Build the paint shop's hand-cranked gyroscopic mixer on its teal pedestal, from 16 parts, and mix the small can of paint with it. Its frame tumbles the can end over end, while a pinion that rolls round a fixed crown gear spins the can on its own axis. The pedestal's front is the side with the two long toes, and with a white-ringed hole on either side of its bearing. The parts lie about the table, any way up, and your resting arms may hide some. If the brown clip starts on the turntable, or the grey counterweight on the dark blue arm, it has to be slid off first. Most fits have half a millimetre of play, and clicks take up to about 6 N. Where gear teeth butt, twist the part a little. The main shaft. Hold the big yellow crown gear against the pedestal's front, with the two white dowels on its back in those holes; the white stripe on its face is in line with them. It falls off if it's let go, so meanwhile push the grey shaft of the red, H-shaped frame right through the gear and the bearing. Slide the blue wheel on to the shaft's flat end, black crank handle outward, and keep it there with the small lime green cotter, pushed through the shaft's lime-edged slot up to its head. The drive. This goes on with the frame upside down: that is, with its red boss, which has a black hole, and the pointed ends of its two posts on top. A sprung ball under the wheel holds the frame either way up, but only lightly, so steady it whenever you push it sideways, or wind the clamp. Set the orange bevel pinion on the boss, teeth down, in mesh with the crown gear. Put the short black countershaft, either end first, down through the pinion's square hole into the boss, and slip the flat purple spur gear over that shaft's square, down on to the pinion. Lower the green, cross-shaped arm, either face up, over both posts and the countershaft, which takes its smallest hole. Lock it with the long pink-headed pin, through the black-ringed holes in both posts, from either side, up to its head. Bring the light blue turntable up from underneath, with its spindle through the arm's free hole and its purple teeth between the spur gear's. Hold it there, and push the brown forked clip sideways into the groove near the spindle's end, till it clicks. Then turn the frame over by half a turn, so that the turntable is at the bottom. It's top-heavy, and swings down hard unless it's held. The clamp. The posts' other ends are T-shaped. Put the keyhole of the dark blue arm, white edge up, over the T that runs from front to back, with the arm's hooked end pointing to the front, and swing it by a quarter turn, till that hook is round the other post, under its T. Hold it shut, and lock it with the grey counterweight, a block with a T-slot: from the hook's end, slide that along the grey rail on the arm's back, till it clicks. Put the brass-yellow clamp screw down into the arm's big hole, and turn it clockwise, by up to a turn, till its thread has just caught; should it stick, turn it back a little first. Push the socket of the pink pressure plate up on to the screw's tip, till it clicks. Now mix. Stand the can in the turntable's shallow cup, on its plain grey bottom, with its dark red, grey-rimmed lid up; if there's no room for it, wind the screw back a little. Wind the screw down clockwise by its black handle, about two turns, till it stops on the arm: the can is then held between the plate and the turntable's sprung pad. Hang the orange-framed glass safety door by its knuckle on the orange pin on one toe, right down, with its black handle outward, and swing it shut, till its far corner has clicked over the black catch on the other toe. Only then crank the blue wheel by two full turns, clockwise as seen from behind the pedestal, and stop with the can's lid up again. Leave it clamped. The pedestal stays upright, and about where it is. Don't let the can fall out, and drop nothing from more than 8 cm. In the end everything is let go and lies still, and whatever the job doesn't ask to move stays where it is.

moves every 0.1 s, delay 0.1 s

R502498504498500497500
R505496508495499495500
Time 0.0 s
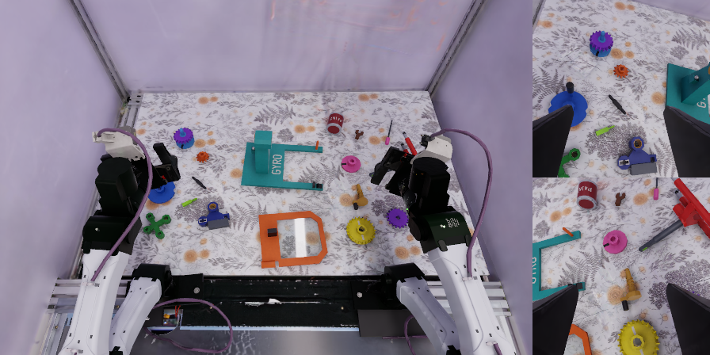C560 R579682363511542590595523478085 L431674365499530595597479508085

R510494519490498490500
R514488528488497486500
R517485535486494484500
R518489537485492483500
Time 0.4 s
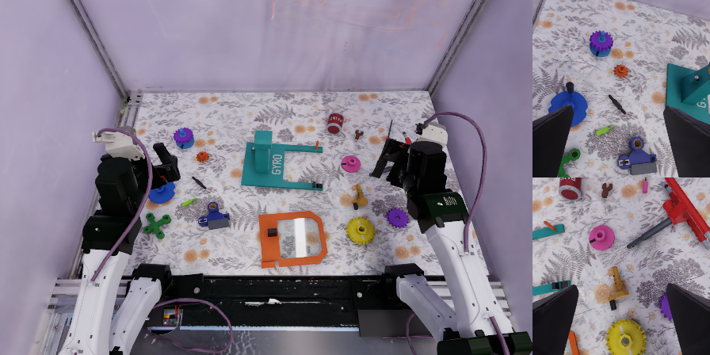C560 R582683371516555582597509476085 L431674365499530595597479508085

R521495537484491483471
R521497536484490484471
R516496527489492488479
R517500526489491490500
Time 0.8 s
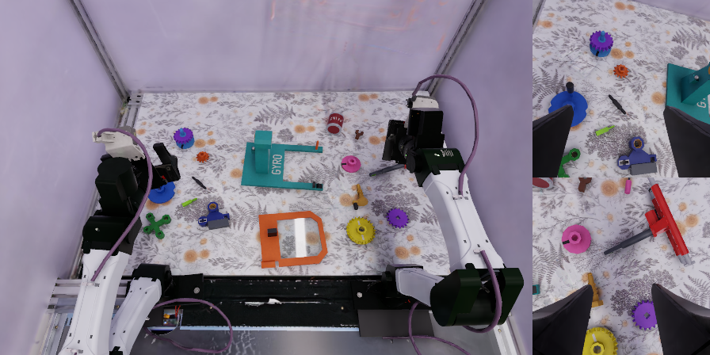C560 R589686383519567571598491482056 L431674365499530595597479508085

R518502526488491491500
R519500527489492492500
R521507529488491492500
R521512526488491492500
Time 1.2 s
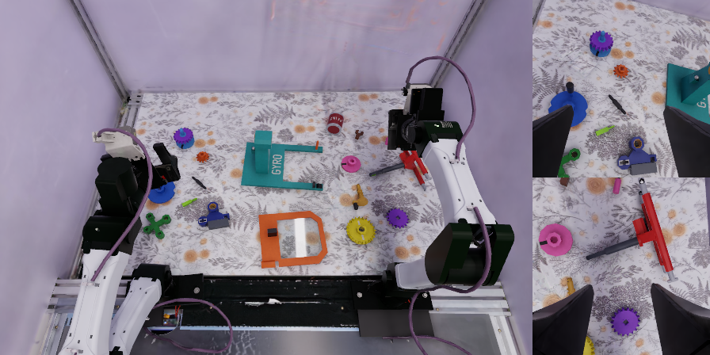C560 R594690391520575563598482490056 L431674365499530595597479508085

R522512527488491493500
R524514528488491494500
R525517526488490495500
R525518525488490495500
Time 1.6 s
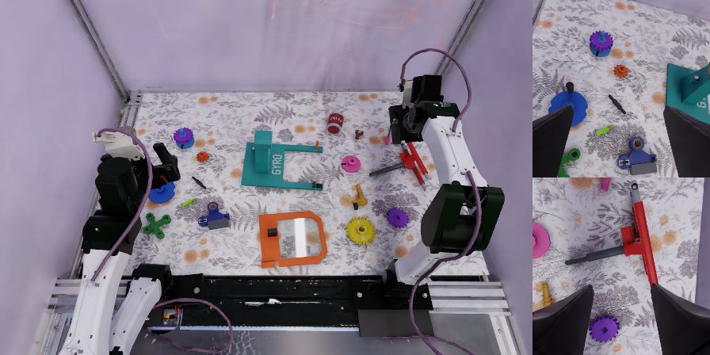C560 R601697400520582553597476500056 L431674365499530595597479508085

R518510516492492497500
R515509514493492498500
R513507510494493498500
R514507513495493499500
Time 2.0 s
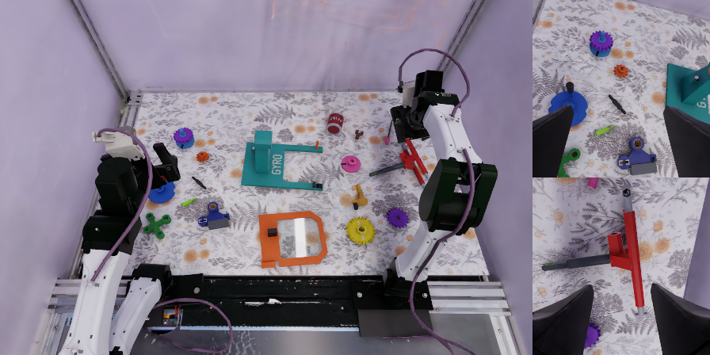C560 R606704404520587546596474508056 L431674365499530595597479508085

R514509512495494499500
R511508509495495499500
R509504507497496499500
R506498506499497500500
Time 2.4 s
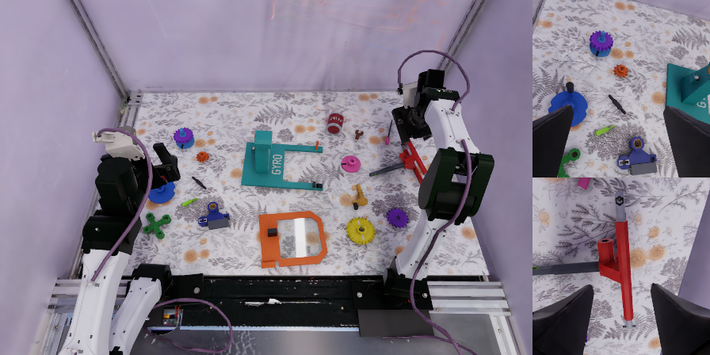C560 R610709407519589541595473515056 L431674365499530595597479508085

R506497505499497500500
R506497506
R507499506499498500500
R506501505
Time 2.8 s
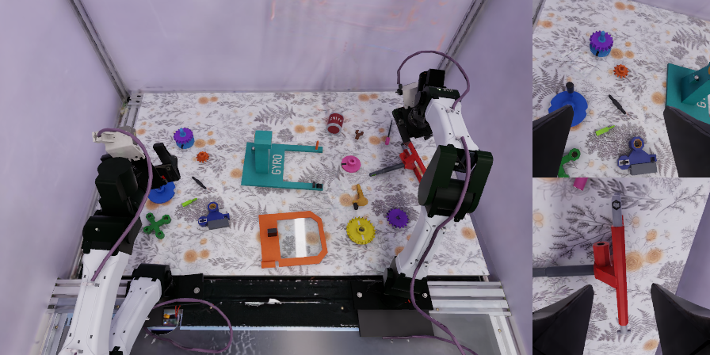C560 R611711408518590539595473517056 L431674365499530595597479508085

R506500505499498500500
R505497504
R503494504
R502492504
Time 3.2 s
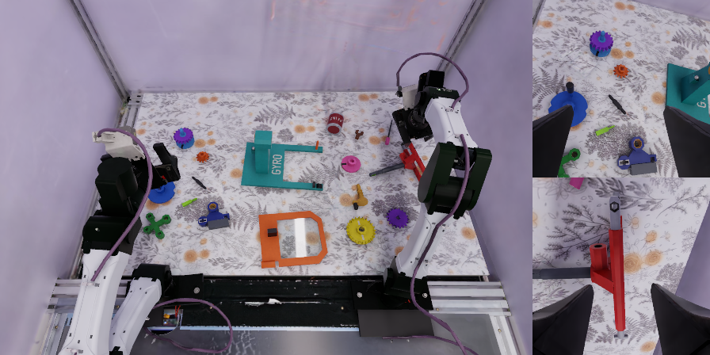C560 R613713409518591538594473519056 L431674365499530595597479508085

R502492503
R502492503
R502493503
R502494503
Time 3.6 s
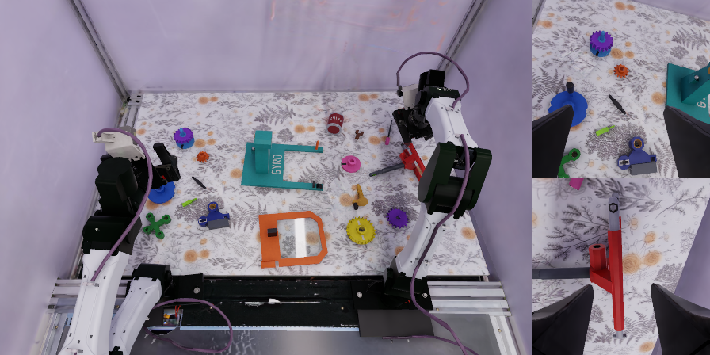C560 R613712409518591538594473519056 L431674365499530595597479508085

R501497501
hold
R499502499
hold
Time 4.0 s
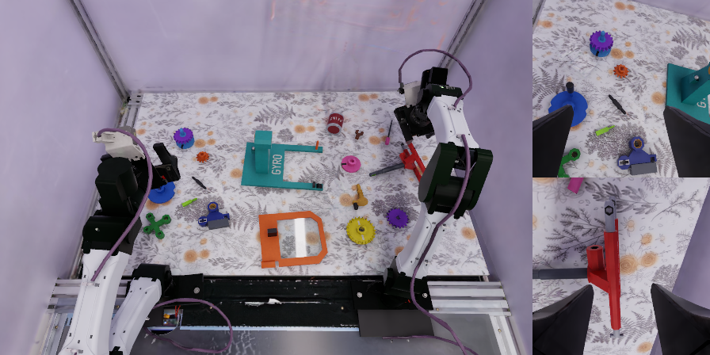C560 R613710410518590539594473519056 L431674365499530595597479508085

hold
hold
hold
hold
R500507501500500500488
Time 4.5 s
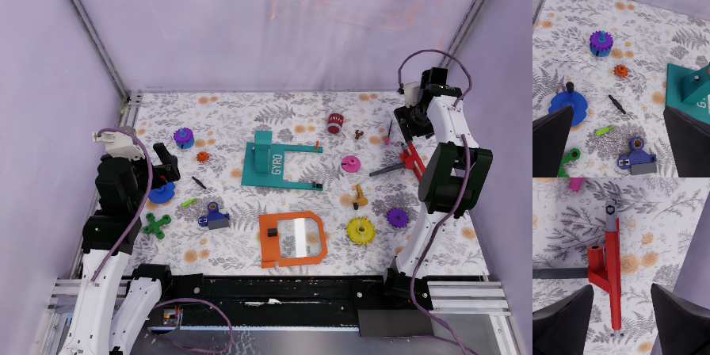C560 R613711410518590539595473519056 L431674365499530595597479508085

R501515501500499500488
R502524502500499501491
R502530502
R503530503
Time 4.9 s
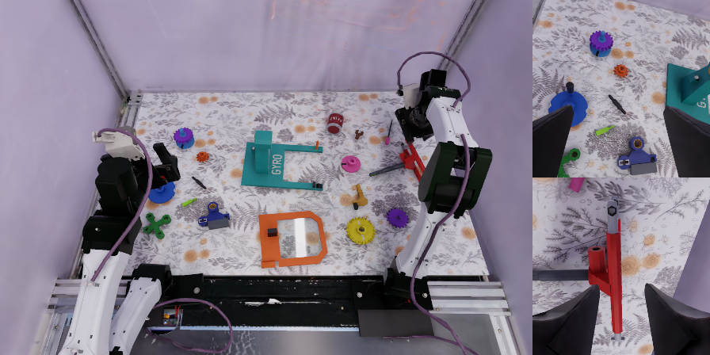C560 R613715409517591538595474520045 L431674365499530595597479508085

R502522504
R502517505
R502514504
R502515503
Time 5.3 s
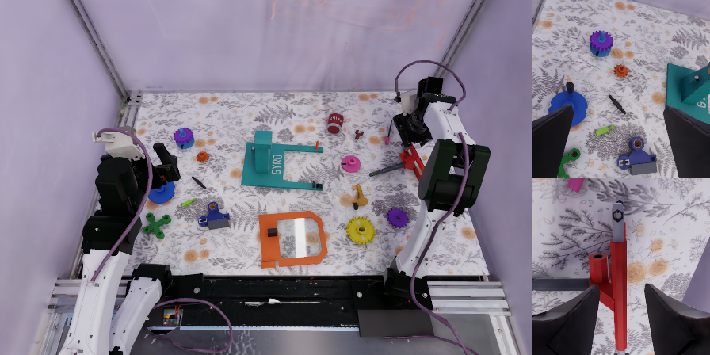C560 R613720410516591538595475520045 L431674365499530595597479508085

R503516502
R503515502
R503515501
R502515501
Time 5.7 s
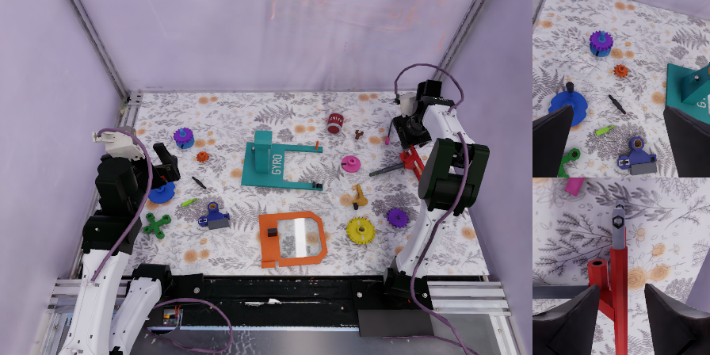C560 R614723410516591538595475520045 L431674365499530595597479508085

R502512500
R501510500
R501508500
R501506500
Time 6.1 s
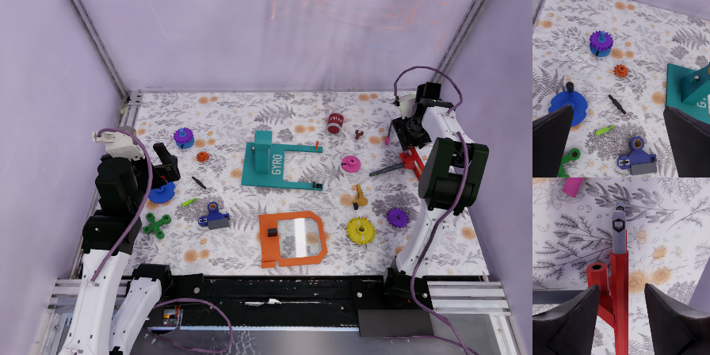C560 R614724411516591539595474520045 L431674365499530595597479508085

R501506500
R501507499
R500506499
R500504499
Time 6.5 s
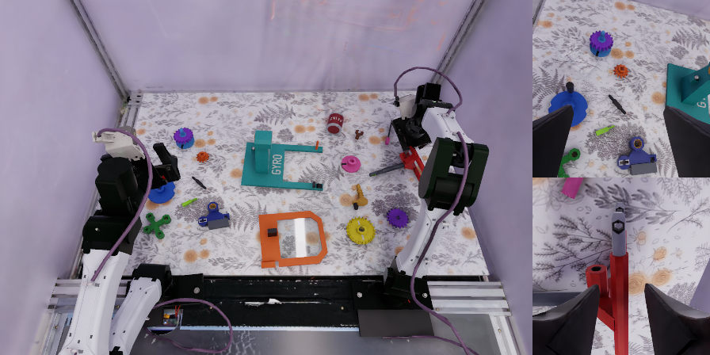C560 R614725410516591539595474520045 L431674365499530595597479508085

hold
hold
hold
hold
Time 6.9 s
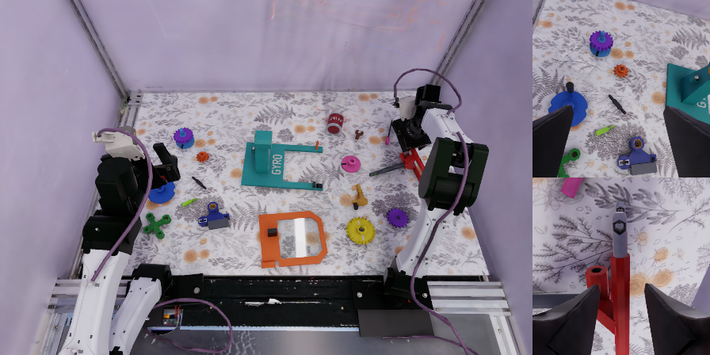C560 R614726411516591539595474520045 L431674365499530595597479508085

R500500499500500500460
R500500500500500500460
R500500500500500500468
R500499500500500500487
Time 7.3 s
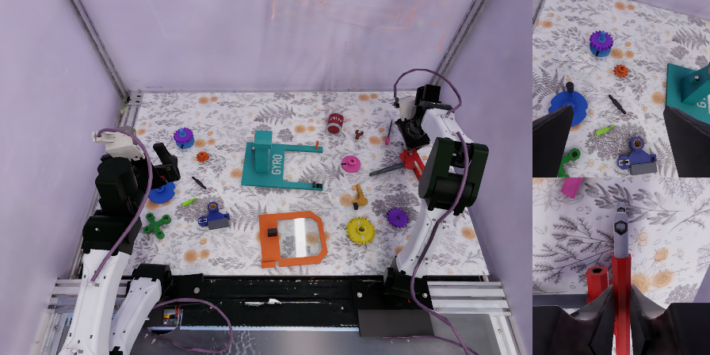C560 R614726410516591539595474520014 L431674365499530595597479508085

R500499500500500500487
R500499500500500500487
R500487500
R500475499
R500465499
R500455500
R501460502
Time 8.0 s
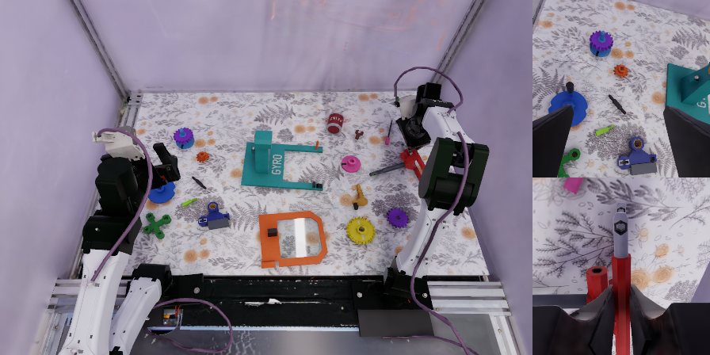C560 R614722410516591538595475521014 L431674365499530595597479508085

R500470500
R500480497
R500482497
R500481500
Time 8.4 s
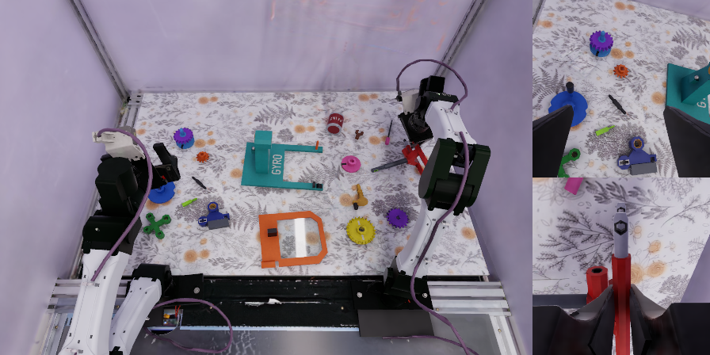C560 R614719410515592537595476521014 L431674365499530595597479508085

R501481501503500499490
R501481502504500498490
R501483503504500498490
R501485502503500499490
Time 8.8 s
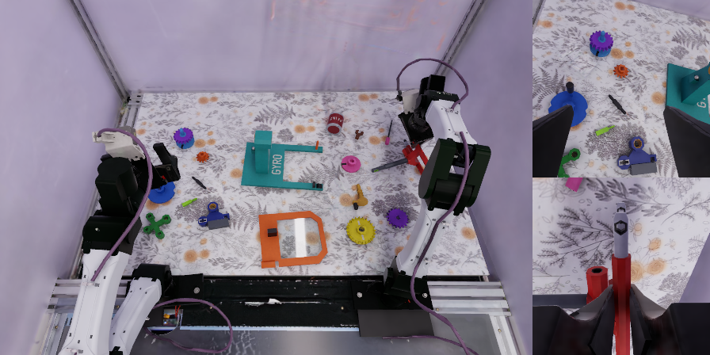C560 R614718410515592537595476521014 L431674365499530595597479508085

R501488502
R501494502
R500500500
R500503499
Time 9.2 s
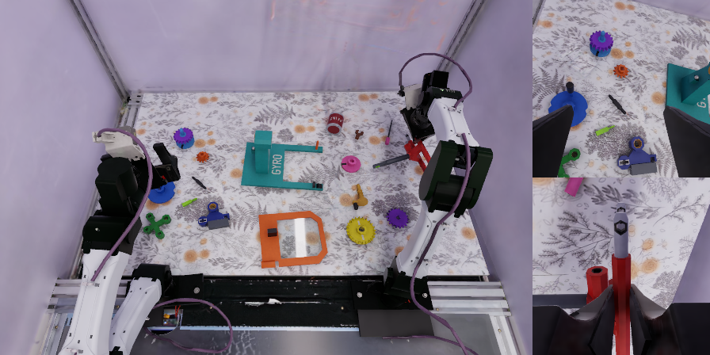C560 R614714411516590540595474520014 L431674365499530595597479508085

R500503499
R500504499
R500504499
R500503499
R500503499
R500503499
R500503499
R500503499
R500499490499504501490
R501495481498508502490
R500491467497514504490
R499486457497519505490
R500485456498520505490
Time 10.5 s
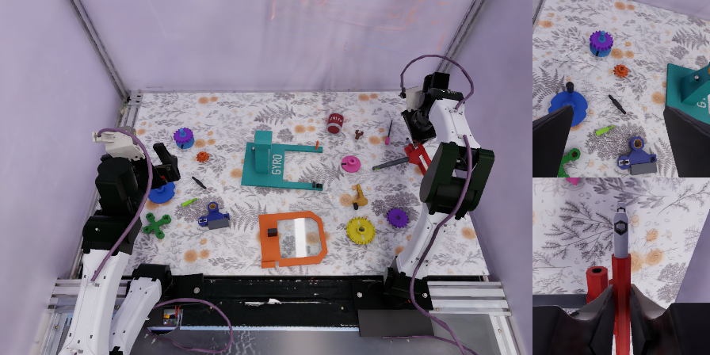C560 R614712405516592537596477514014 L431674365499530595597479508085

R499486454497521505490
R498490452496522505490
R497495455495521505490
R496497451494523505490
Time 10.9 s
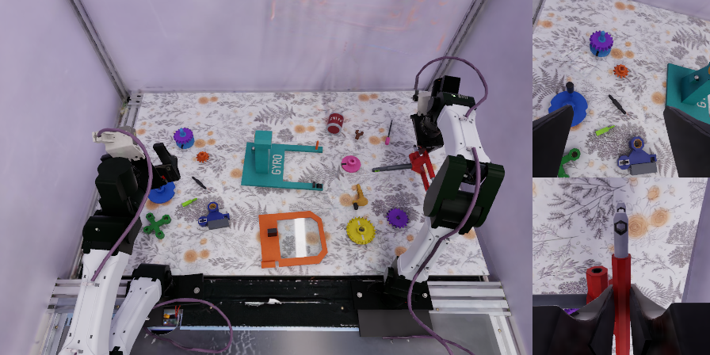C560 R614707394518592534598481500014 L431674365499530595597479508085

R496497450494525505490
R497499457495522504490
R499503460495524504490
R500507464494526504490
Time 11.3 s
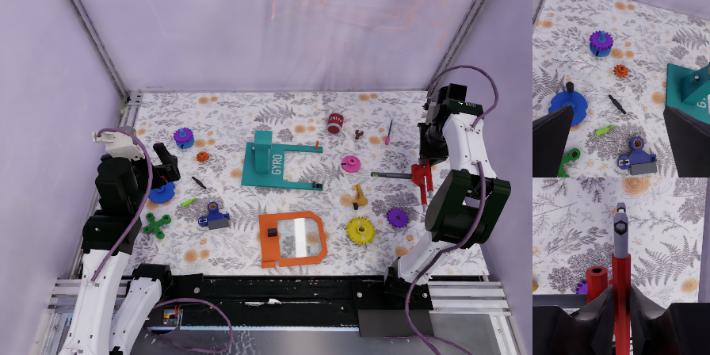C560 R612704381520594528597485480014 L431674365499530595597479508085

R501512464493529505490
R502514464493531505490
R502513465494532504490
R502512466494532503490
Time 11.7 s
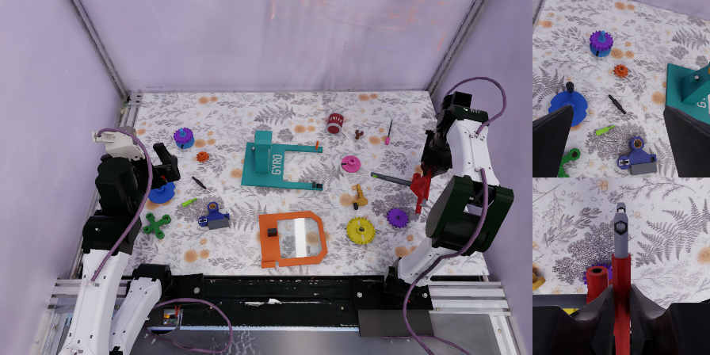C560 R613706374521596520591488460014 L431674365499530595597479508085

R501511467494532502490
R501511468494533502490
R500512467493533502490
R500511466493533502490
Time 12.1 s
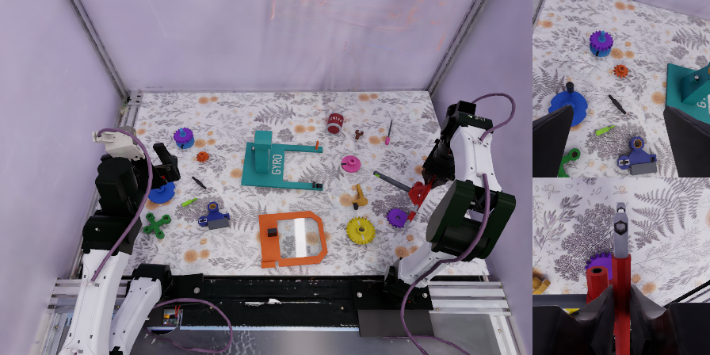C560 R614709365523597511575489435014 L431674365499530595597479508085

R500511466493533501490
R500511465493533500490
R499511466493532500490
R499510466493532499490
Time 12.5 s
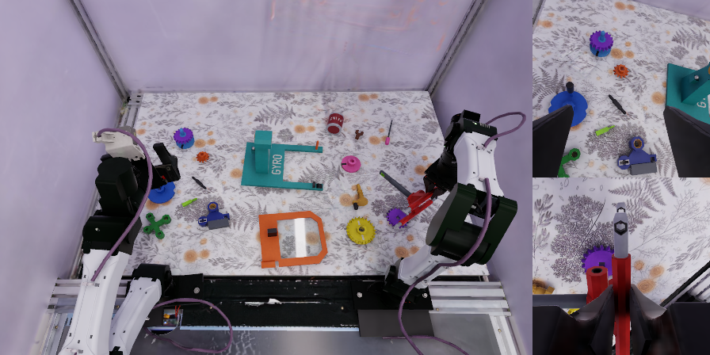C560 R614711358524597502554488417014 L431674365499530595597479508085

R499510466493532499490
R498510465492532499490
R498510465492533498490
R498510465491532498490
